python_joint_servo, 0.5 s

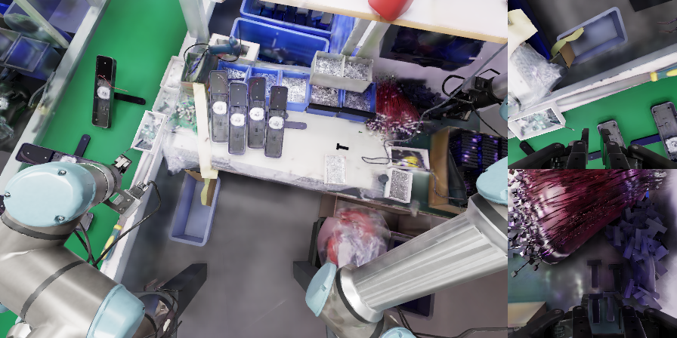R joints 46 -47 73 -118 -80 61, 667 -698 54, 15 9 -99, 96 -25 12, 32. L joints 58 -113 131 -110 -66 -83, 397 346 202, 25 33 -91, -79 61 1, 17. Camera 283 8 746, 24 -3 -97, -2 -100 2
right.servo_j([0.805, -0.823, 1.274, -2.066, -1.402, 1.061])
right.gripper.move(0.032)
left.servo_j([1.019, -1.978, 2.289, -1.927, -1.146, -1.453])
left.gripper.move(0.017)

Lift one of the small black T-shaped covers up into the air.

right.servo_j([0.805, -0.823, 1.272, -2.064, -1.403, 1.061])
right.gripper.move(0.033)
left.servo_j([0.681, -1.763, 2.163, -2.073, -1.155, -1.315])
